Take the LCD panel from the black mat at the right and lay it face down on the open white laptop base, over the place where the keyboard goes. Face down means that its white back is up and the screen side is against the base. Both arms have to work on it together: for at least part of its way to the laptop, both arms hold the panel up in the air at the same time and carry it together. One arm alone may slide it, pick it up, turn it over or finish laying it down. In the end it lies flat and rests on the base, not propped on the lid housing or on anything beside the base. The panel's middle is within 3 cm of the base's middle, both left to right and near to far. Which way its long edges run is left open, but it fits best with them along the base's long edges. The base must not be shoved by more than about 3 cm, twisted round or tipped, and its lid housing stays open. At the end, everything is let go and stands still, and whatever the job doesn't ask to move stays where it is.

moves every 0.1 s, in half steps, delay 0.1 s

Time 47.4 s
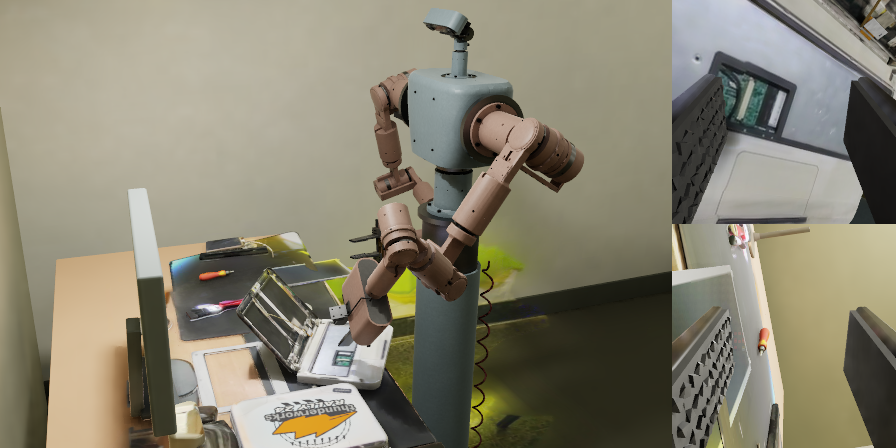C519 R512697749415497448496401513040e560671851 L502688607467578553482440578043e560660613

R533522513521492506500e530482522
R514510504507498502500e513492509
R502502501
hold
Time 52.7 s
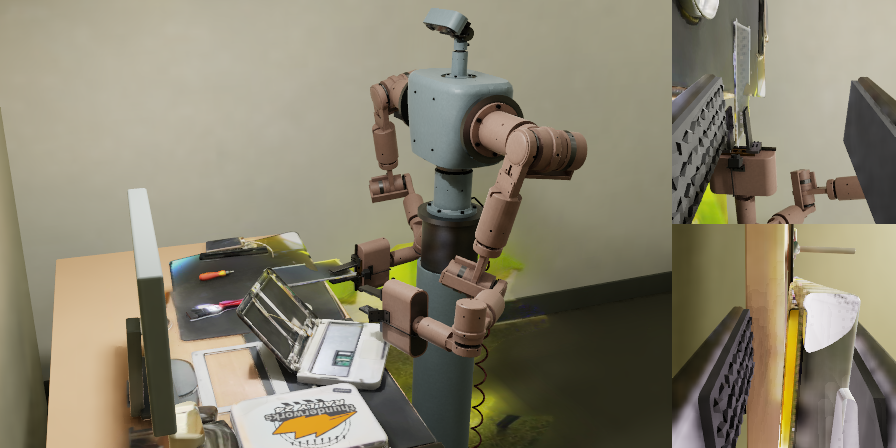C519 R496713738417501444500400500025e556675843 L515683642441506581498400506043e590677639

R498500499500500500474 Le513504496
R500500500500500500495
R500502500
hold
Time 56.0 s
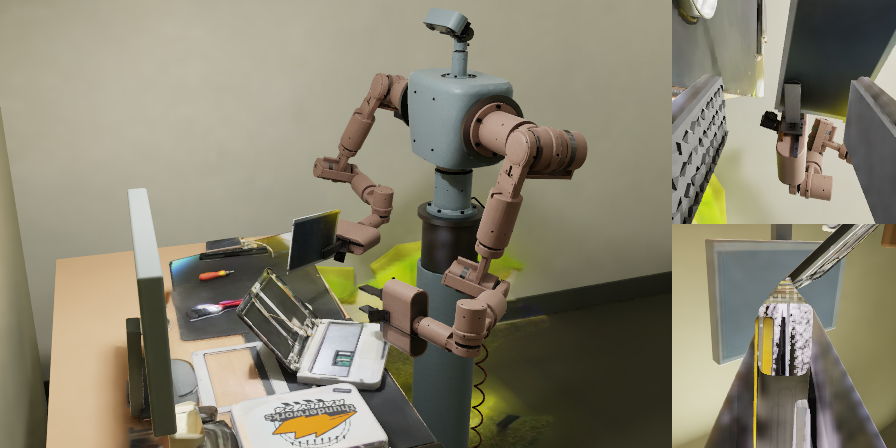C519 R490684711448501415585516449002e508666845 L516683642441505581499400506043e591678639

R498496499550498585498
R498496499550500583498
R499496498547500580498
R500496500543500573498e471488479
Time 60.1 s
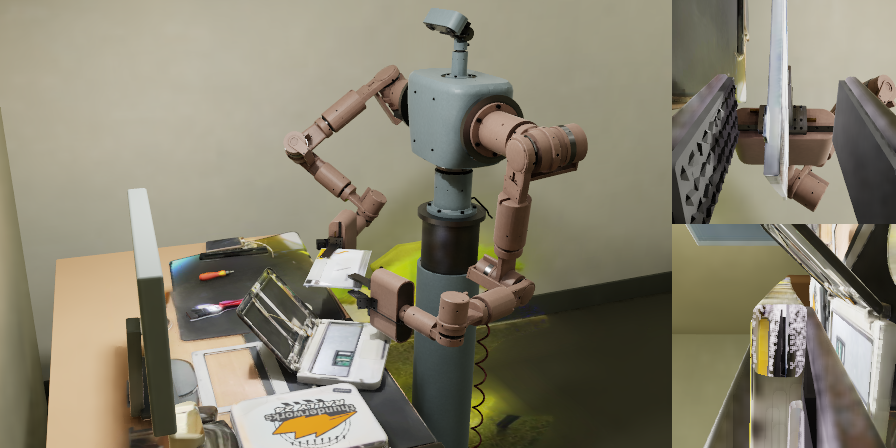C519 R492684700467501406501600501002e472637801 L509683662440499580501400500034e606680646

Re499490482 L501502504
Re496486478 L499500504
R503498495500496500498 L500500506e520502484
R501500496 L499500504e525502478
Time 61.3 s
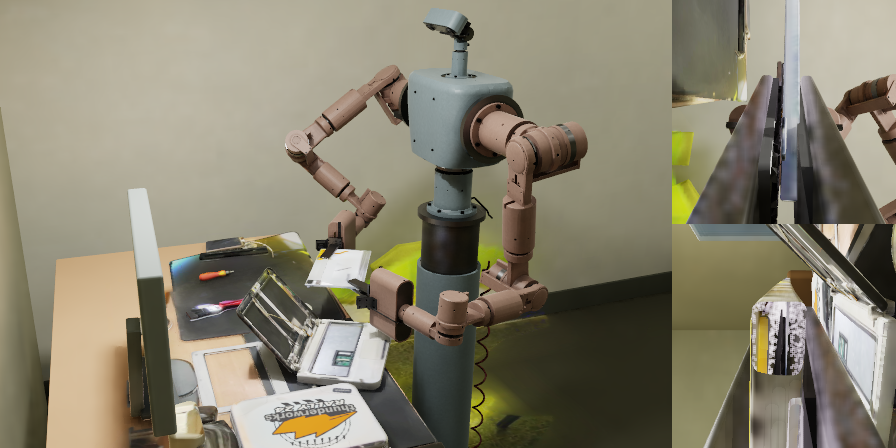C519 R492684699469500405501600500002e472635797 L509684663440500580500400500003e613681641

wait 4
R500500487 L501500489
R501500477 L503500476
R502498470 L504500472
R504498470 L502500470
R504500470 L502500470e507500467
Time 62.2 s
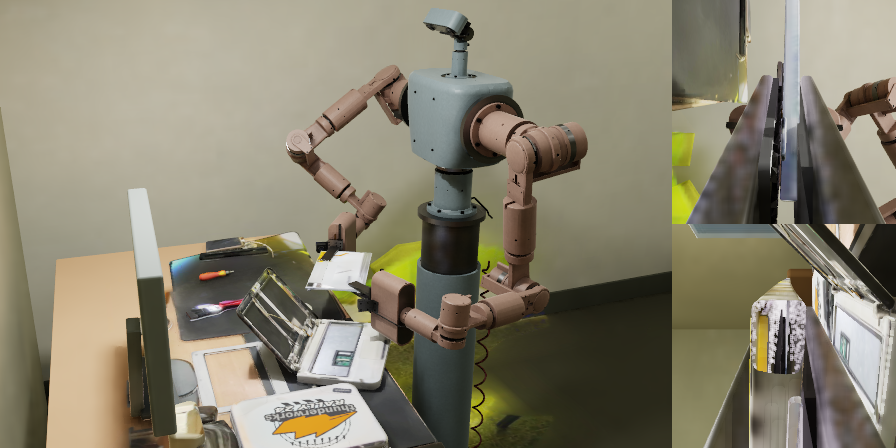C519 R492684694469500405501600500002e473635794 L510684659440500580500400500003e613681637

R504500472 L502500470e507500467
R502500472 L504502472
R502500470 L504500472
R504498470 L504500472
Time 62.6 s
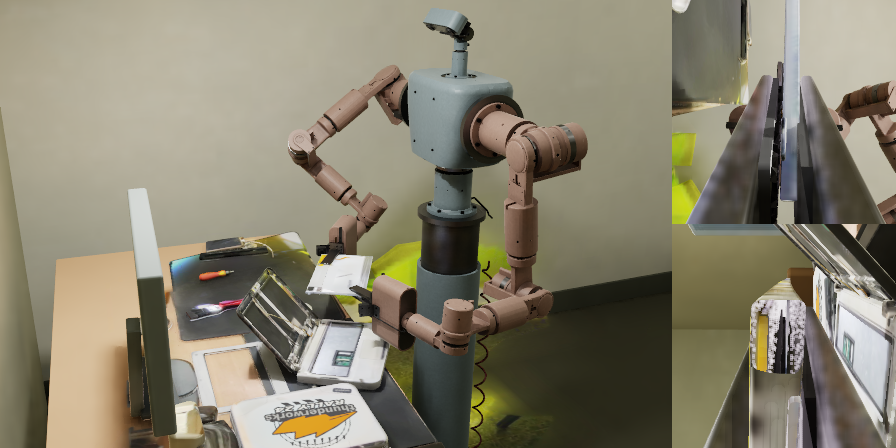C519 R493684688469500405500600500002e474635791 L510684653439500580500400500003e613681631

R504498472 L502500470
R504500472 L502500470
R504500470 L504500470
R504500470e506508500 L504500470
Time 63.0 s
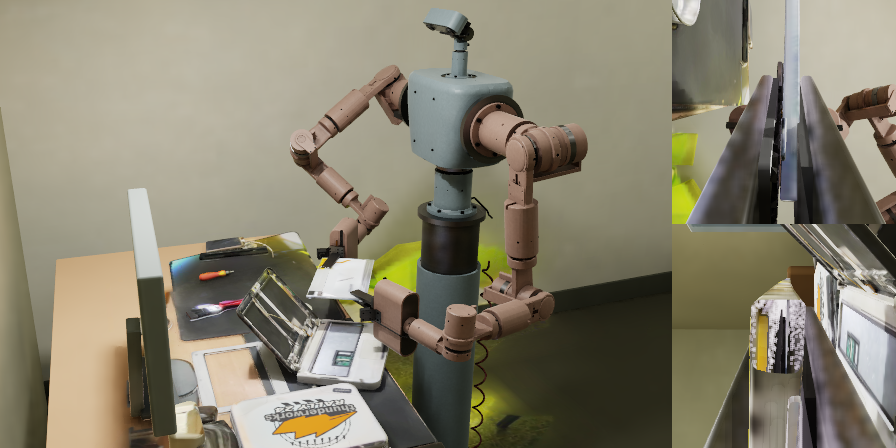C519 R493684682469500405500600500002e476636787 L511684647439499580500400499003e613680627

R504498470e505510503 L502500470
R502498472 L502500472e488498487
R502500472 L504500472e488498489
R502500472 L502498472
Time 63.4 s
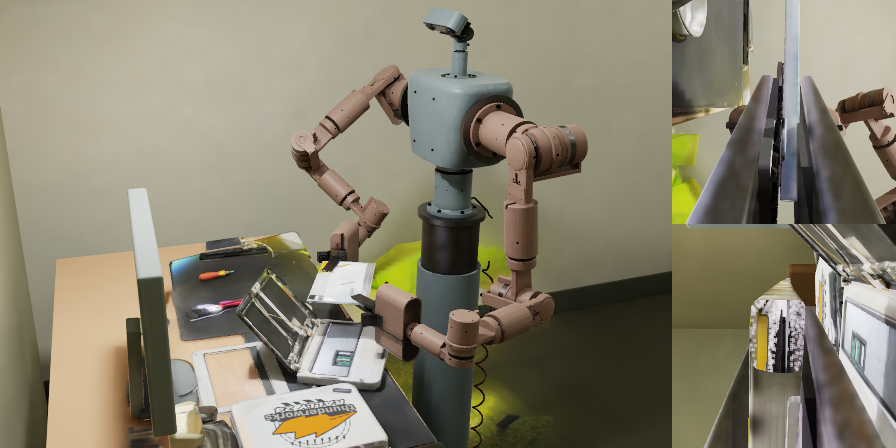C519 R494683676469500405500600500002e477637786 L511683641439499580500400499003e611680623

R504500472 L502500472
R504498472e508510498 L504500472
R504498470e509512502 L504500470
R500498471 L502500470
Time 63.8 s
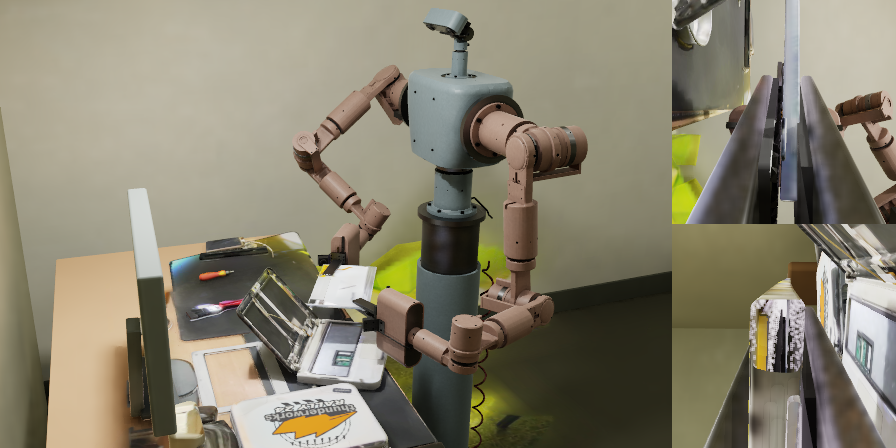C519 R494683670469500405500600500002e479638783 L512683635439499579500400499003e610679618

R502500472 L504500472
R504500472 L504500472
R504500470 L504502472
R504500470e512512497 L504500470
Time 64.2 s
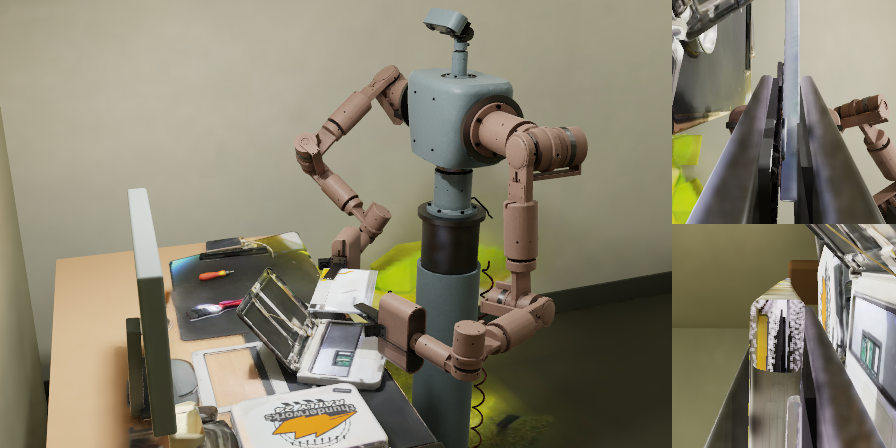C519 R495683664469500405500600500002e481639781 L512683629439499579500400499003e609678614

R504498470e511514501 L504500470
R502500472 L502500472
R502500472 L502500472
R504500472 L504500470
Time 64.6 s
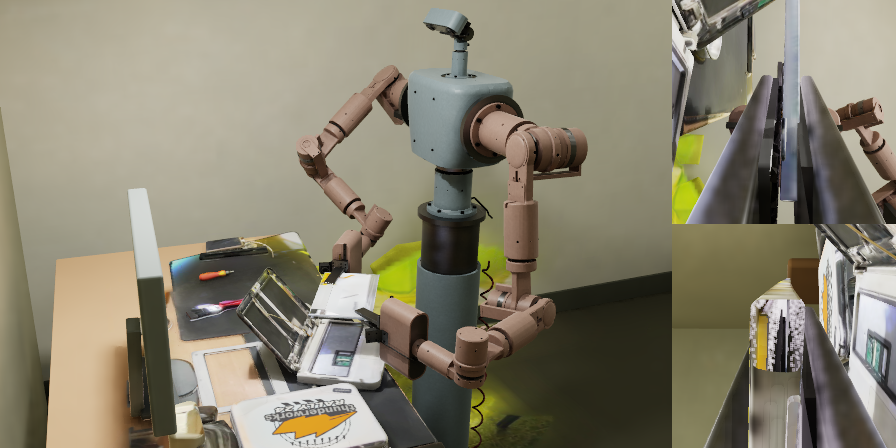C519 R495683658469500405500600500002e484641779 L513683623439499579500400499003e608676609

R504498472 L504500472
R504498470e513512496 L504500472e487492483
R504500470e514516498 L502500472e485492484
R502500472 L502498470
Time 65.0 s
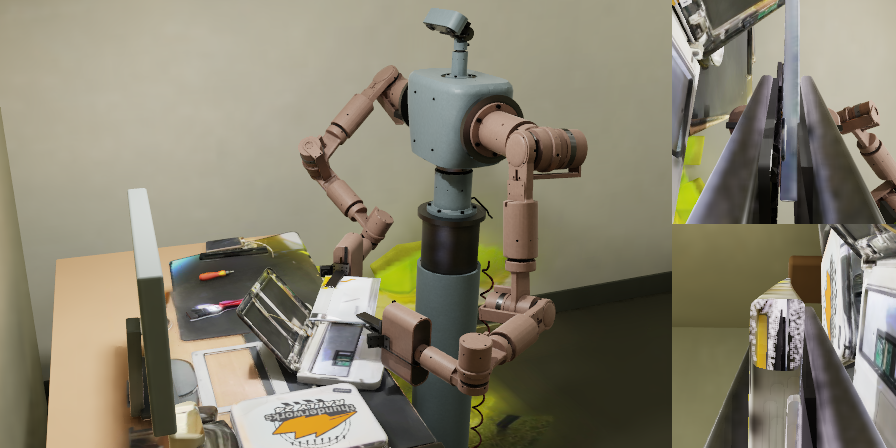C519 R496683652469500405500600500002e487642776 L513683617439499579501400500003e607674604

R502500472 L504500472
R504498470 L502500472
R504500484500498500523 L501498483
R503498495500500500523e502508506 L500498494
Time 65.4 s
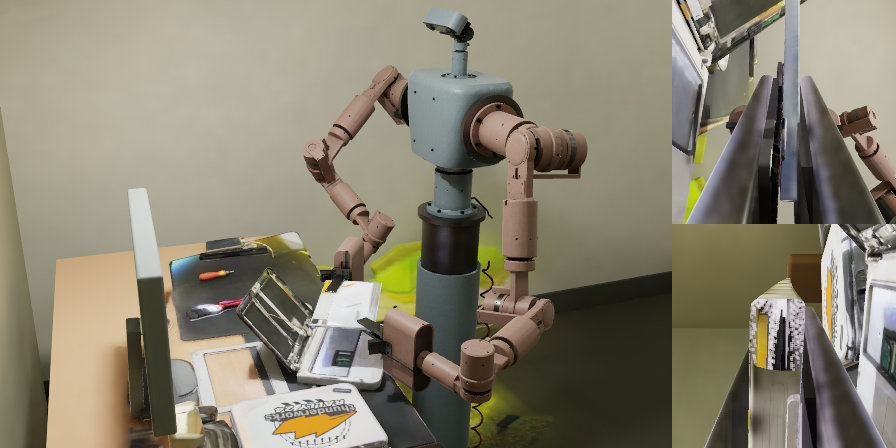C519 R496683647469500405500600500008e490644774 L514683611439500580500400500003e605673600

R500500500500500500510e500508508
hold
hold
hold
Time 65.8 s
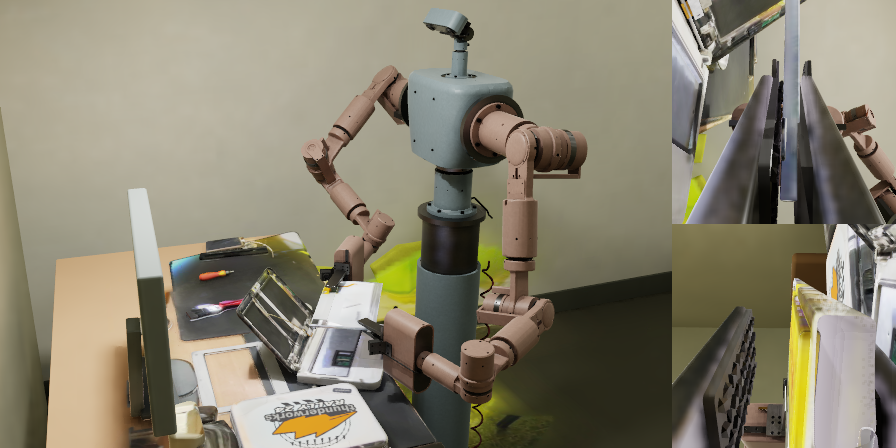C519 R496682646469499405500600499024e490644774 L514683611440500580500400499003e605672600

R503500512 L500500492
R507500523 L499500482
R508502527 L497500476
R507502529 L495498476
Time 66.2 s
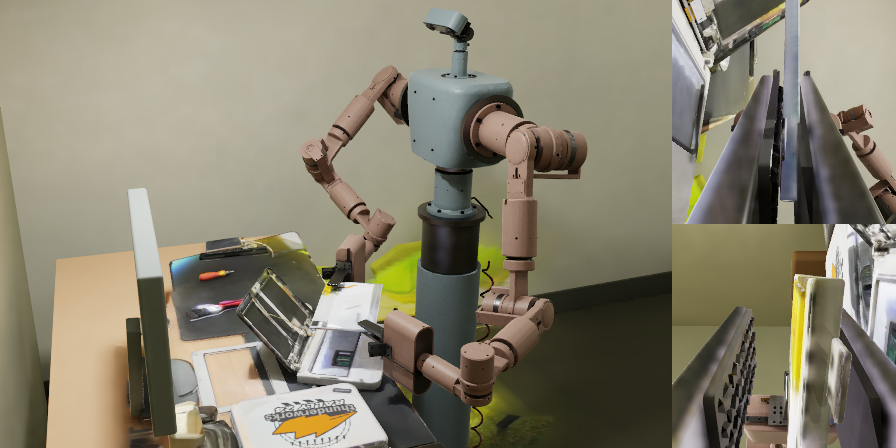C519 R497682649470499405500600499024e489644776 L514684609440500580500400499003e604671598

R505502524 L497498482
R505502524 L497498482
R507500525 L498500478
R508502527 L497498476
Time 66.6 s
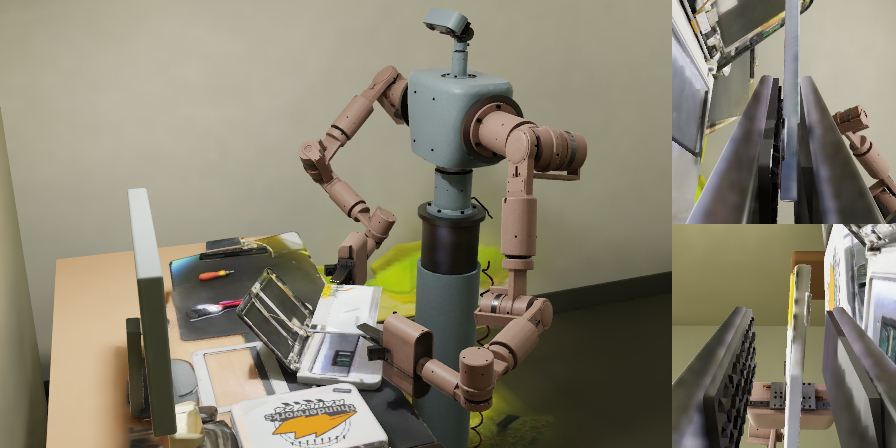C519 R499682654469499405500600499024e488645779 L513684605440500580500400499003e602669594

R508502527 L495498476
R507502523 L496498480
R506500521 L498506492498500488498
R506500521 L496516501496502478498
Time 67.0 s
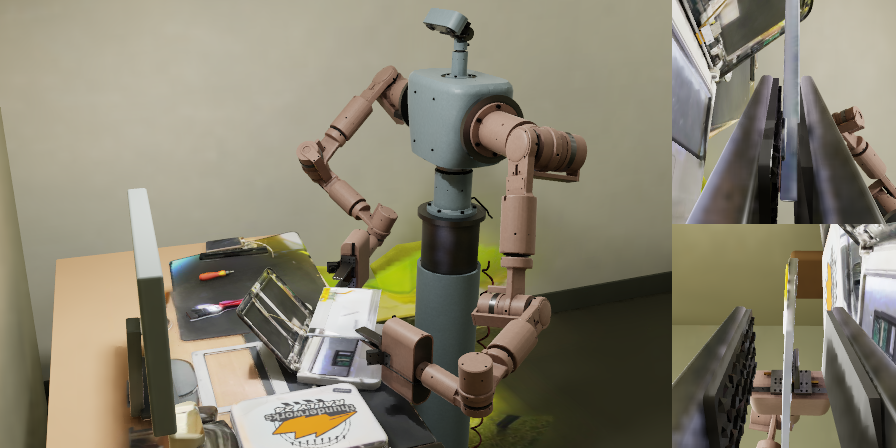C519 R501682659469499405500600499024e486646782 L512684601440500580498400499003e600667591

R504502513 L499512502496502487498
R504502513 L499512502496502487498
R505500515 L497514503497502482498
R505500515 L499512502497502482498
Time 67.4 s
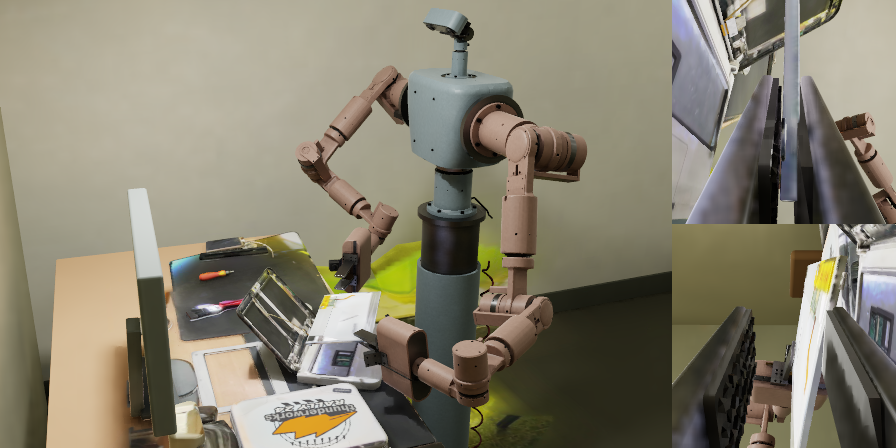C519 R502682662469499405500600499024e486646784 L512686602442510581485401501003e601666590

R504500513 L499510502495502485498
R504502513 L499512502496502487498e492500502
R503502512e494492495 L499512502496502487498e490500503
R503500512e495490491 L496508501497500488498
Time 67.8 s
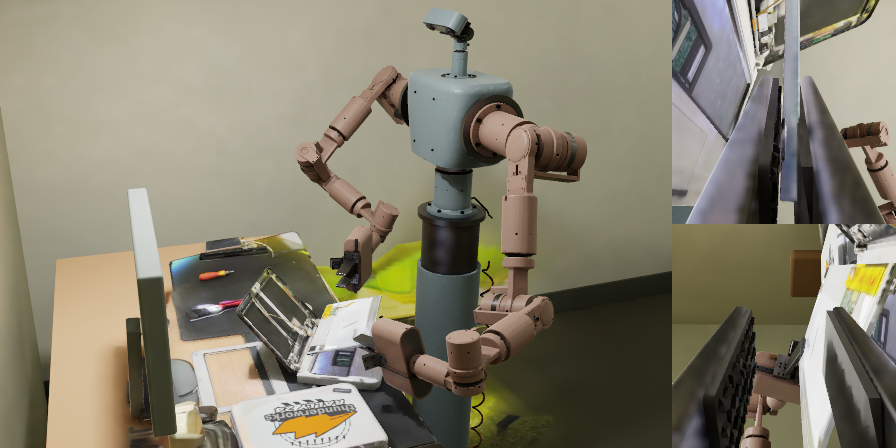C519 R503683665469500405500600500024e485646785 L512689602444519581473404504003e600666589

R504500507 L496506499498500494498
R501500504 L499508502
R501500504 L499508502499500498498
R501500504 L498508501499500496498
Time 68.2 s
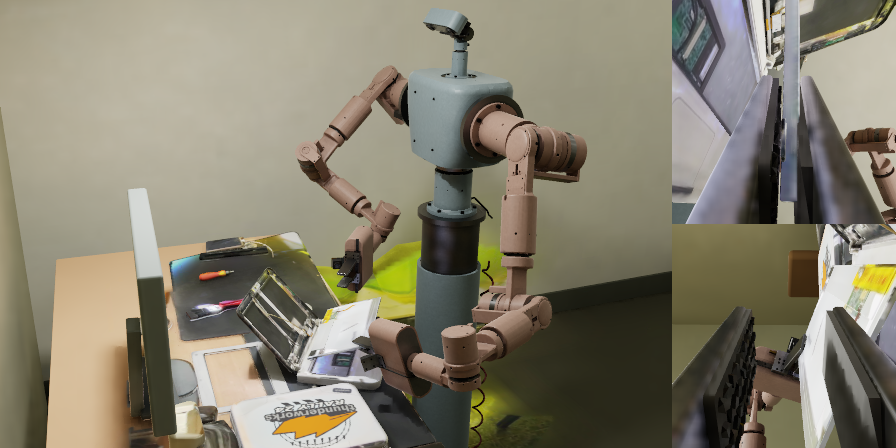C519 R503683666469500405500600500024e485646785 L511690603446522581469405505003e600666589

R501500504 L500506500
L500506500
R501500502 L498506501
R499500504e498492492 L498506501499500498498
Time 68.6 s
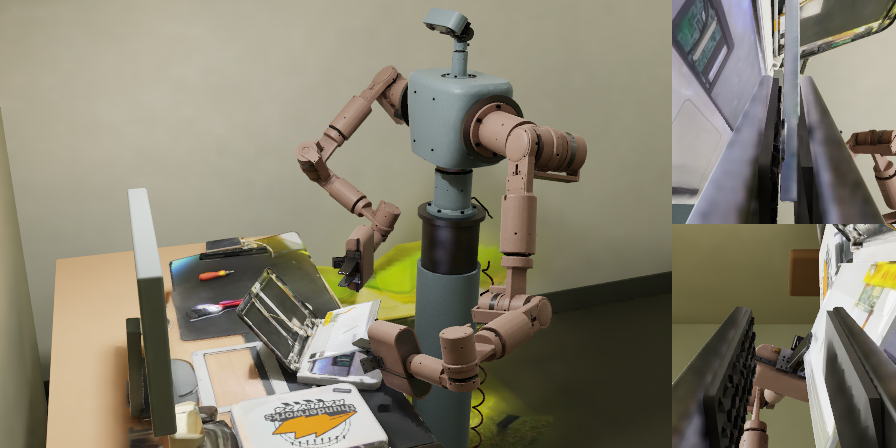C519 R504683667469500405501600500024e485646785 L511692603446523581467406506003e599666589

Re497490490 L498504501
R502498501 L500504500
L500504500499500498498
R501498502 L498504501
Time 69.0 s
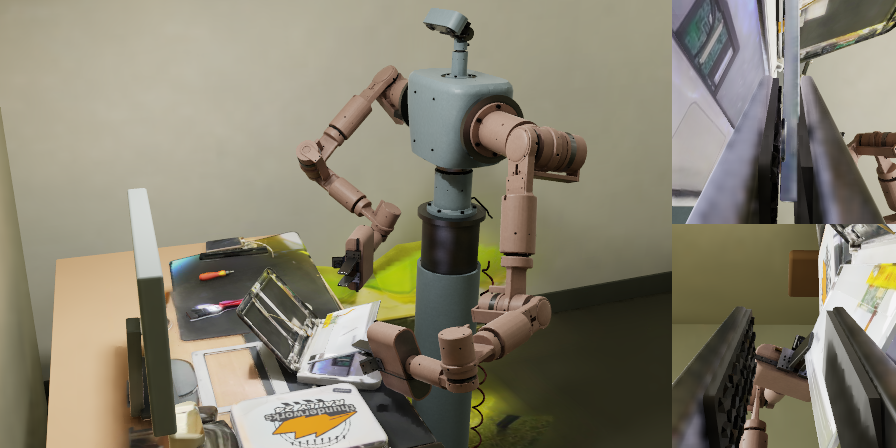C519 R504683668469500405500600500024e484645784 L511693603447524581466406506003e599666589

R501500502 L498506501
R501500502 L500506500499500498498
R501500504 L500504500
L498504501
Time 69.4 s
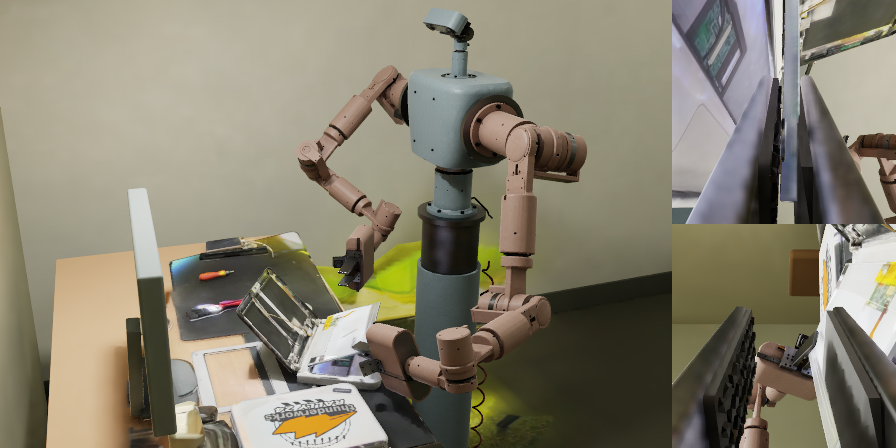C519 R504683668469500405501600499024e484645784 L511694603447525581465406506003e599666589

hold
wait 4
L500502500
L500504500
L500504500
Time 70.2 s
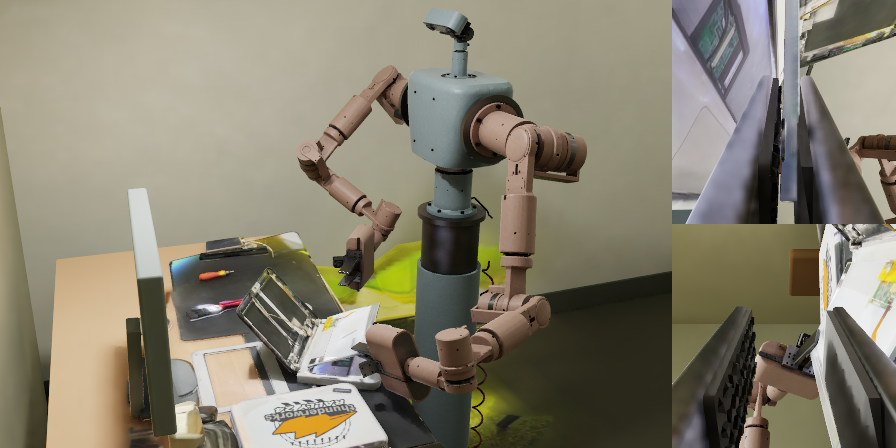C519 R504683668469500405501600499024e484645784 L511695603447525581465407506003e599666589

L500504500
L500504500
hold
L500504500
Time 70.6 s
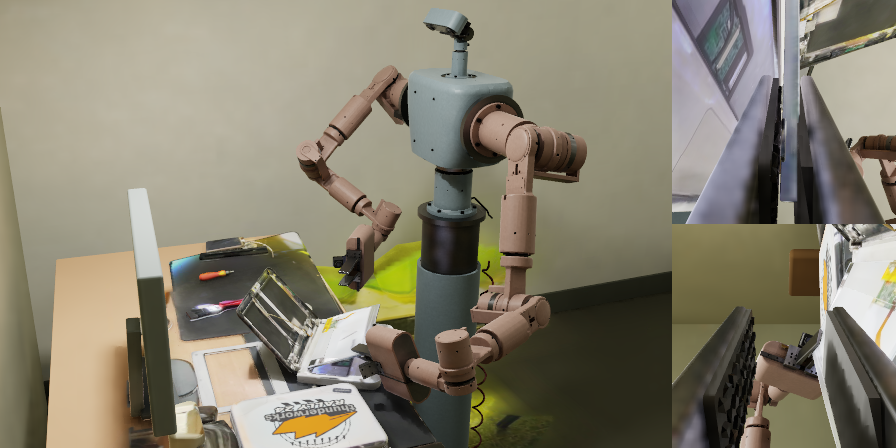C519 R504683668469500405501600499024e484645784 L511695603447525581465407506003e599666589

L500504500
L500506500
hold
L500504500
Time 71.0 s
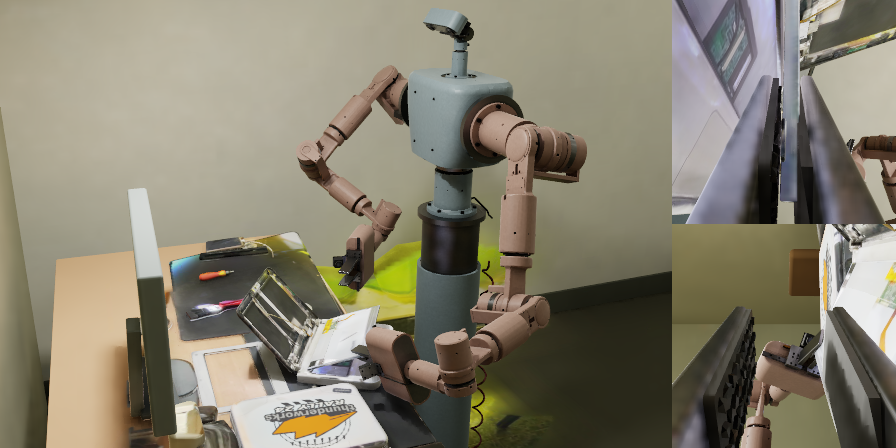C519 R504683668469500405501600499024e484645784 L511696603447525581465407506003e598666589

hold
L500504500
hold
L500500500
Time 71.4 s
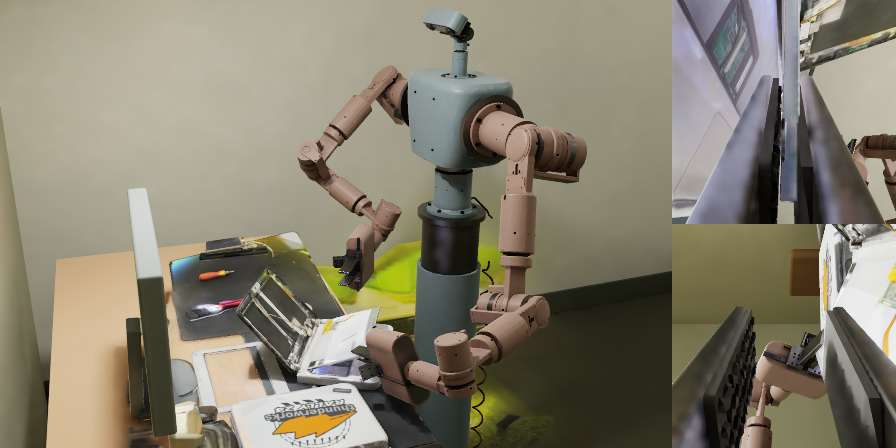C519 R504683668469500405501600499024e484645784 L511696603447525581466406507003e598666589

hold
hold
hold
L500500500500500500540
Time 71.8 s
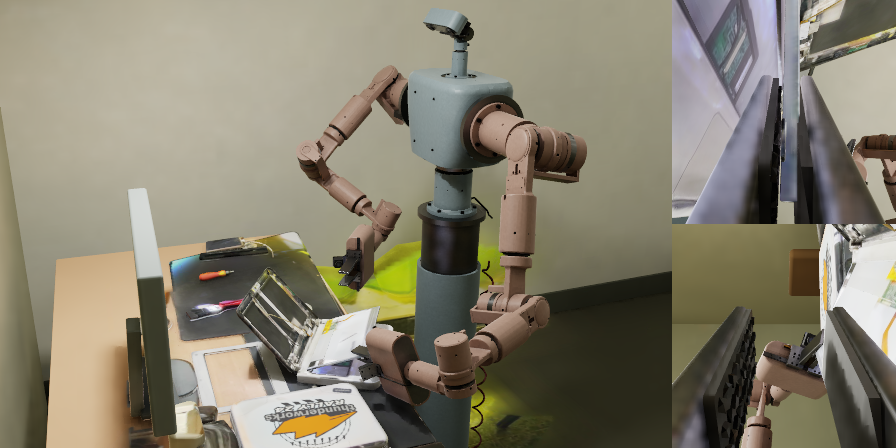C519 R504683668469500405501600499024e484645784 L511696603447525581466406506003e598666589

L500500500500500500540
L500500500499500502533
L500500500498500501514
L500500500500500500505
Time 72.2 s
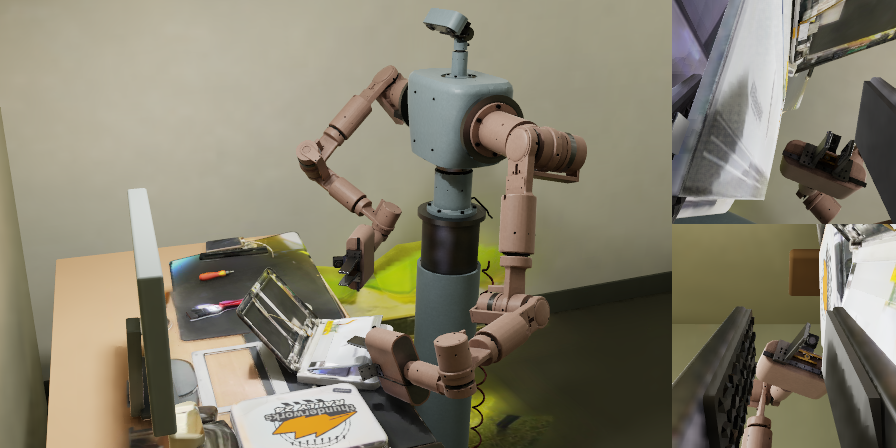C519 R504683668469500405501600499024e484645784 L510696603447525581466406506053e598666589

hold
hold
hold
L508500491
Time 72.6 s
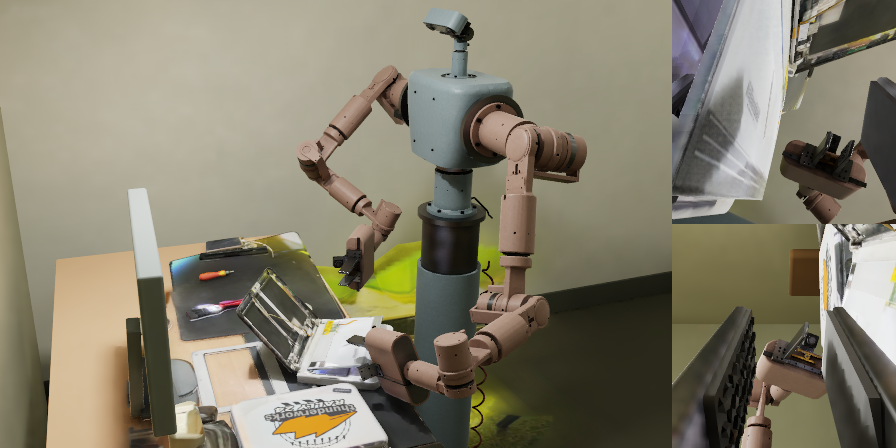C519 R504683668469500405501600499024e484645784 L510696603447525581465406506056e598665589

L515498481
L518498476
L520496475
L518496478
